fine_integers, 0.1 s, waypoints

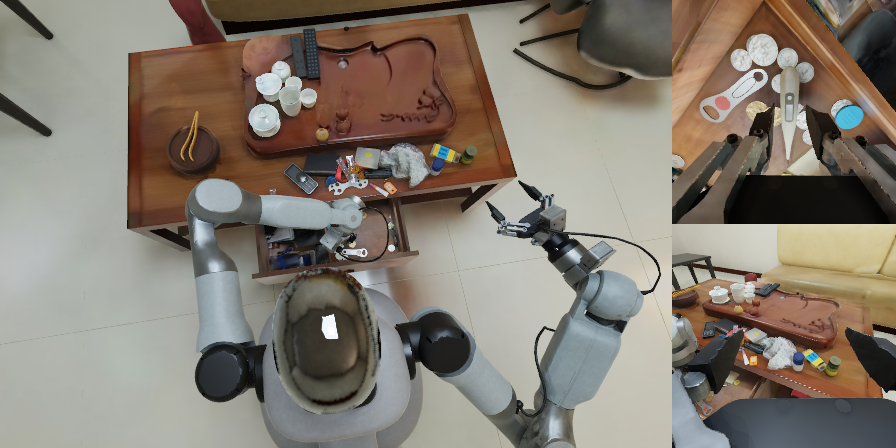R 297 -443 608, 89 38 -25, 40 -92 2, 92. L 331 -76 165, 0 -1 -100, 73 68 0, 30. Camera 71 -14 1398, 25 -4 -97, -14 -99 0
29720,-44336,60796,-22607,-4908,-17654,9220,33136,-7560,16536,12564,28767,-101,2979

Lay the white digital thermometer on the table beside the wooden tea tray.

29720,-44336,60796,-22607,-4908,-17654,9220,33030,-7551,15667,12558,28804,-124,2796
